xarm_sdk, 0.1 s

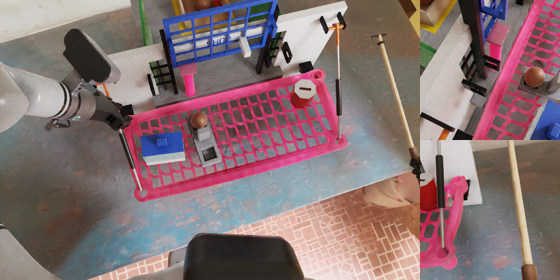R 316 -493 187, 65 31 -69, 32 -94 -13, 16. L 365 225 347, 27 -23 -94, -74 -67 -5, 32. Camera 117 27 992, 29 1 -96, 3 -100 0
right.set_servo_cartesian([316.2, -493.2, 186.8, -169.7, -45.1, 11.4])
right.set_gripper_position(207)
left.set_servo_cartesian([365.1, 224.7, 347.1, -177.0, -20.3, -48.9])
left.set_gripper_position(422)

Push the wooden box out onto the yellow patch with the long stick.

right.set_servo_cartesian([354.5, -504.5, 132.8, -172.9, -40.0, 6.6])
right.set_gripper_position(0)
left.set_servo_cartesian([365.2, 224.6, 347.1, -177.0, -20.3, -48.9])
left.set_gripper_position(428)
